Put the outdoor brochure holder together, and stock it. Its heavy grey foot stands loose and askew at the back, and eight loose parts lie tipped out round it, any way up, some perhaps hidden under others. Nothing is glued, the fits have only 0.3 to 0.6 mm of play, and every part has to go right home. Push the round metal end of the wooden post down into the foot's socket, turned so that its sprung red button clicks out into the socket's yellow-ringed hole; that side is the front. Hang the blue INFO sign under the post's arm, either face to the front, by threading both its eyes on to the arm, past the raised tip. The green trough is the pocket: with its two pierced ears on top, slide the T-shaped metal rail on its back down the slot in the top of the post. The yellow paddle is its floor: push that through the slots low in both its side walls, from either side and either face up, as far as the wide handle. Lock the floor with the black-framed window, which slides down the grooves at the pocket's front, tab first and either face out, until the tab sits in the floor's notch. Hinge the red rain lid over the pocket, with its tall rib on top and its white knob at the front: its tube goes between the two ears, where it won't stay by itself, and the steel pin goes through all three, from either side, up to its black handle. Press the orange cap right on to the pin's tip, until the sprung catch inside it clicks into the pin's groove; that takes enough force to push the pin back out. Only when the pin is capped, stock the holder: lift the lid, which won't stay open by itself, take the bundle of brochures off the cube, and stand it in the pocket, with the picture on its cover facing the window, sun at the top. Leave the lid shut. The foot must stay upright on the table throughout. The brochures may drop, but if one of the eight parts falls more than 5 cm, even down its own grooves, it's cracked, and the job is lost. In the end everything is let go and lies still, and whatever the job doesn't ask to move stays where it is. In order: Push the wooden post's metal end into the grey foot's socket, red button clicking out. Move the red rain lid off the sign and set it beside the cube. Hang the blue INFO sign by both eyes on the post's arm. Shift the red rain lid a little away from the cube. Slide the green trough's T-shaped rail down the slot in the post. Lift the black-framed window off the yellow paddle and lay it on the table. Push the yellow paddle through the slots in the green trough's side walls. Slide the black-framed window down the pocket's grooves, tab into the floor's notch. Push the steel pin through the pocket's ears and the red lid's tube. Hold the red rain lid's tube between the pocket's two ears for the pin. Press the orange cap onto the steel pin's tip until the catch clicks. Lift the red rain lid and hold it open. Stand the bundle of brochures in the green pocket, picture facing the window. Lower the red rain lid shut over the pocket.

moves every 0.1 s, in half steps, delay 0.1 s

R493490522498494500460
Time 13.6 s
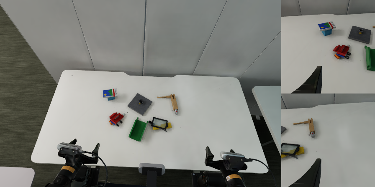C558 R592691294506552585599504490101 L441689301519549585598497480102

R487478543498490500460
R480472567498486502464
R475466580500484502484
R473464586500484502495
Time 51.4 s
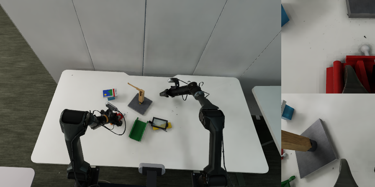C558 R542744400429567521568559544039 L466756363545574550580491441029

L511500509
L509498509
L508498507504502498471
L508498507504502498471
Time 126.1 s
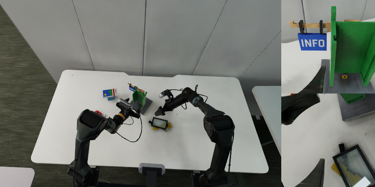C558 R535734361444583493561547564092 L494731376553528580584497446092

R502532476518460475500 L498490498
R503522486515472481500 L498490498
R505522488515472483500 L498492498
R505520490515472483500 L498496500
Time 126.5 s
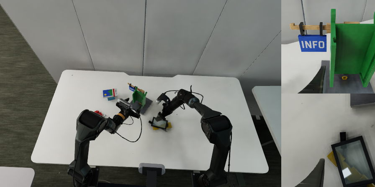C558 R535737357455589488551536578092 L494730375553528580584497445092

R503518492513474483500
R503516492513472483500
R503516492513472483500
R504516494515472483500
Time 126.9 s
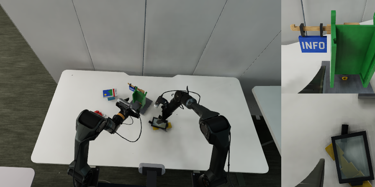C558 R535739355463592487543529586092 L493729375553527580584498445092

R504514496513474485500
R504514498513474487500
R504510500509482489500
R502508502508488494500
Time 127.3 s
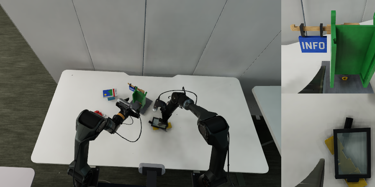C558 R536741353472595487530521593092 L493729375553527580584498445092

R500506502506494496500
R498504502504496498500
R498504504
R498504504
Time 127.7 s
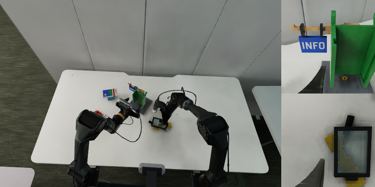C558 R537742353474596487528520594092 L493729375553527580584498445092

R498502504
hold
hold
hold
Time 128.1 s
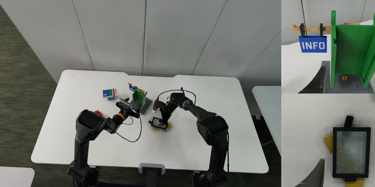C558 R536742353475596489527518594092 L493729375553527580584498445092

hold
R492530499
R484558497
R486556495
R486554493
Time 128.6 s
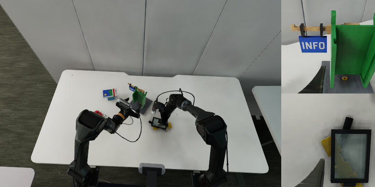C558 R535746354475596490526517595092 L493729375553527580584498445092

R486550493
R486546495
R488542493
R492526493
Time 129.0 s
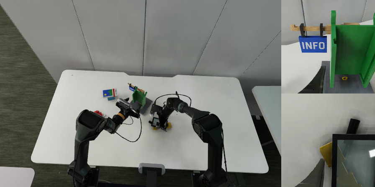C558 R533753353476596490526517595092 L493729375553527580584498445092

R496514494
R498508494
R498508494
R498508494498502500460
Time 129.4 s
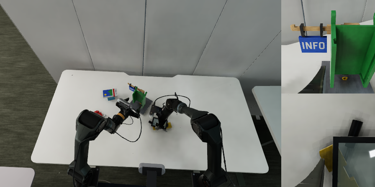C558 R533755353476596490526517595092 L493729375553527580584498445092

R498506496498502502460
R498506496498500500460
R500506496498500500460
R500504496498502500460
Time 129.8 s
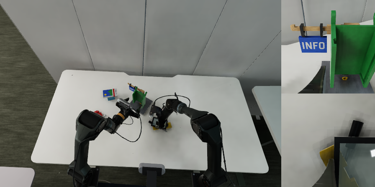C558 R533755353475596490526516595069 L493729375553527580584498445092

R500504496498500500460
R500472496
R502438496
R500444498
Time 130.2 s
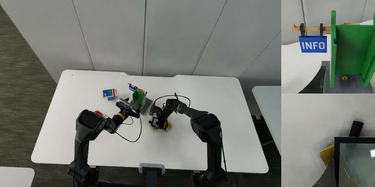C558 R533755352475596489526518595069 L493729375553527580584498445092

R500452504
R501468508
R501476510
R501476510
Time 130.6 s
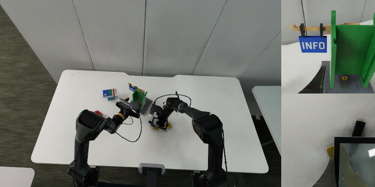C558 R532751351475596487527519594069 L493729375553527580584498445092

R501476510
R501480508
R500488506
R500496502
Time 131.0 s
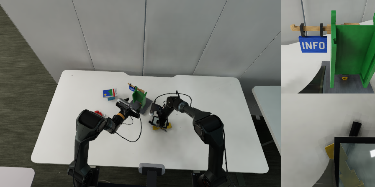C558 R532749352475596489526518595069 L493729375553527580584498445092

hold
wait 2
R480496505504504498490 L482496507498494500500
R461494511508506496490 L465490518498490502500
R435492510510512493490 L442484526496484504500
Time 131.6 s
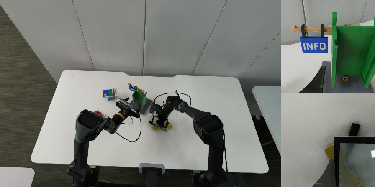C558 R531748353476597490527516595069 L492728376552527581584498446092

R420496509512516493490 L426484531496480504500
R422502505510518493490 L426486529496480504500
R422512497508518494490 L424486527494480504500
R421518493508520496490 L421484523494478504500
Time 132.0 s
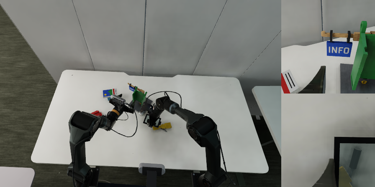C558 R518745353479598497534510594069 L481725381544528586589499455092

R423522489508520497490 L421486521494478504500
R421522483508518501490 L419484519494478504500
R421522479508516503490 L415484517494478504500
R423522479506514504490 L415484513494478504500
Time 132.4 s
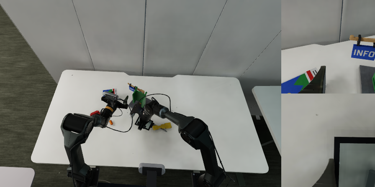C558 R506747350481598503543505590069 L468720385533530590594500465092

R424522477506512504490 L416486509494478502500
R432522478506510506490 L422488505496480502500
R443522482506508506490 L432490504496482502500
R453520487506508504490 L442492504496484502500
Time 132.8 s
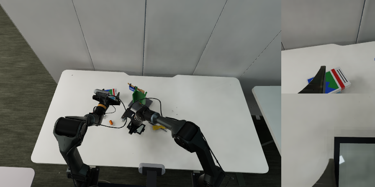C558 R494749345481598507548503588069 L455717387522531592597501476092

R472516496504506504490 L464498500496490502500
R482522499 L472500500496492500500
R488530503 L474500500496492500500
R488534501 L474500498496492500500
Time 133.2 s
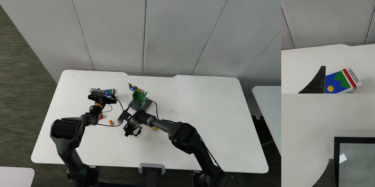C558 R489751343480597509550502586069 L449715387517531593598502481092

R490532499 L476500498496492500500
R490530499 L478500497496492500500
R492528501 L480502499496494500500
R494528502 L486504499
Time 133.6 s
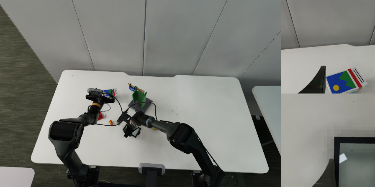C558 R488755342480597509551502586069 L446714387514532594599502485092

R496528502 L490504499
R496524502 L496504498
R498518502 L498504498
R498516502 L498506498
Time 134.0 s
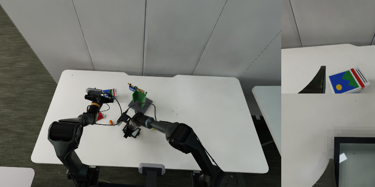C558 R488757342479597510551502586069 L445714387513532594599502486092

R498514502 L498506498
R498514502 L498504498
R498512502
R500510500
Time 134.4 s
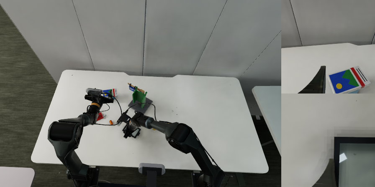C558 R488758342479597510551502586069 L445715387513533594599502486092

R500506500
R502504500
R502504498
R502504498
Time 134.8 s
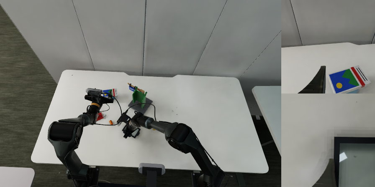C558 R487758343479597510551502586069 L444715387513533593599502486092

hold
hold
hold
hold
R500500500500500500514
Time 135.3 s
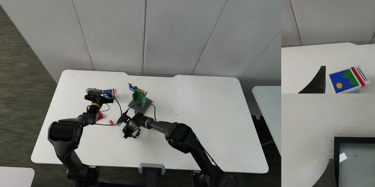C558 R488759343479597510551502586069 L444715387513533593599502486092

R500500500500500500514
R500500500500500500511
hold
hold
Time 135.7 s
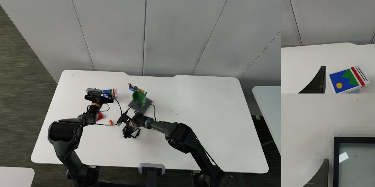C558 R488759342479597510551502586082 L444715387513533593599502486092

hold
R504488498
R508478496
R524454500500498498500
R538430506502494496500
R561440516501486492500
R580460527501478490500
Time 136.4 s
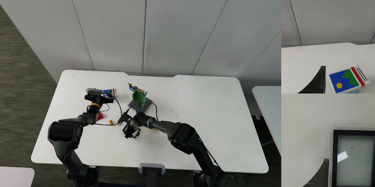C558 R490752342480597510549501587082 L444715387513533593599502486092

R586480531501476488500
R590488528499474488500
R588488523499472488500
R587486521499470488500
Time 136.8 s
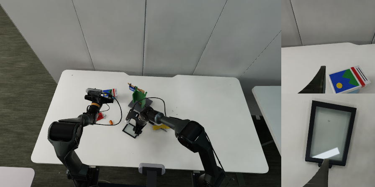C558 R504749347484598509536497593082 L444715387513533593599502486092

R589486516497470490500
R591488514495470490500
R589488510495470490500
R588488504496470492463
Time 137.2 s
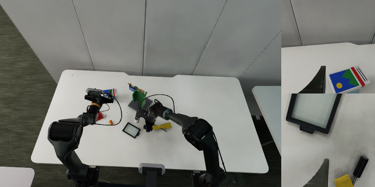C558 R517748350489599506519496598082 L444715387513533593599502486092

R590488498496468492463
R584488497494470494478
R580488495494472494500
R572488491494474496500
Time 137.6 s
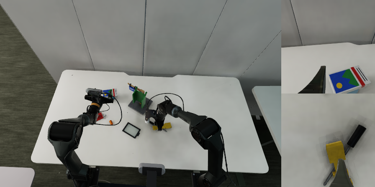C558 R531747351492600503502497600045 L444715387513533593599502486092

R563488488494478496500
R553490489494480498500
R537490490494486500500
R531490490494490500500
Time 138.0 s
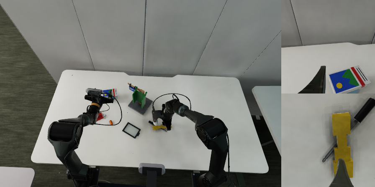C558 R541746351494600500489499599045 L444715387513533593599502486092

R525490490494492500500
R525492488496492500500
R523492489496492500500
R521492489496494500500
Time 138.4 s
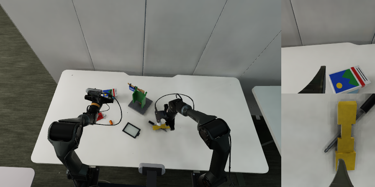C558 R544746350494600498484501599045 L444715387513533593599502486092

R520492493496494500500
R518492493496496500500
R517492491494496500500
R513494491
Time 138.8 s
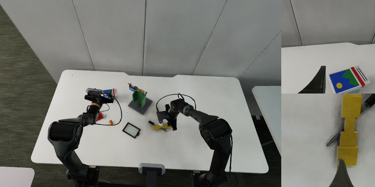C558 R547746350495600498480501598045 L444715387513533593599502486092

R509494491
R505494492
R503494492
R503494492
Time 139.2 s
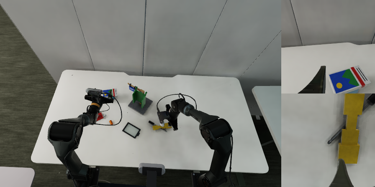C558 R548745349495600497479502598045 L444715387513533593599502486092

R504494494
R502496496
hold
hold
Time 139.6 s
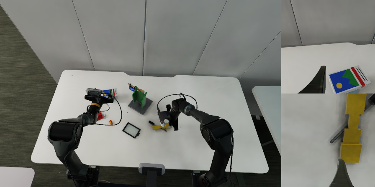C558 R548745349494600496479503598045 L444715387513533593599502486092

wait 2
R496530500
R494560500
R494558500
R492558504
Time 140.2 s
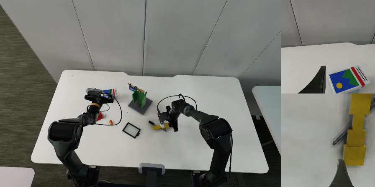C558 R548749348495600495480504598045 L444715387513533593599502486092

R490556505
R490552505
R492548503
R494532502
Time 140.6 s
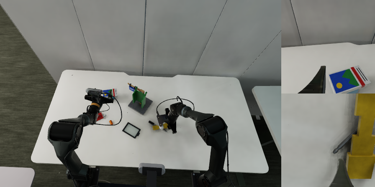C558 R548756348495600494480504598045 L444715387513533593599502486092

R494520502
R496512502
R496510502
R496508500502498502460
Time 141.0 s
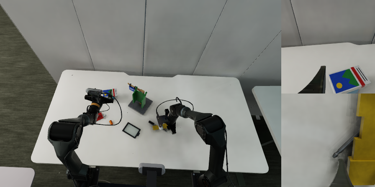C558 R548759348494600495480504598045 L444715387513533593599502486092

R496506500500500502460
R498502498500500502466
R498502498500500500466
R498502500500500500466
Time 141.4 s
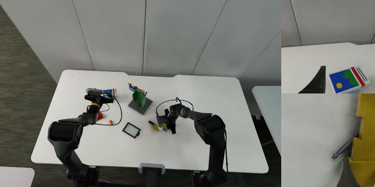C558 R547759348494600495480503598036 L444715387513533593599502486092

R498470498
R500438498
R498442500
R500456500
R498476504
R498482506
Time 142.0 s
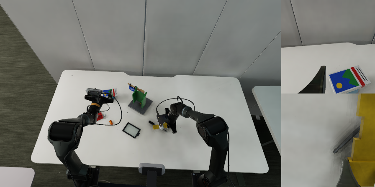C558 R547754347494600495479504598036 L444715387513533593599502486092

R500482506
R500482506
R500486506
R500490504
